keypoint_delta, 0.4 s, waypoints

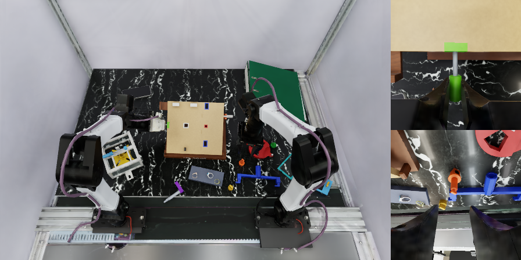R 194 868 417, -5 100 -5, 99 4 -16, 44. L -168 871 546, 72 62 30, -4 46 -89, 15. Camera 968, -1 86 51, 100 1 0

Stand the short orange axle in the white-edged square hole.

R486517499507503500518497519 L502499500500493514499507487
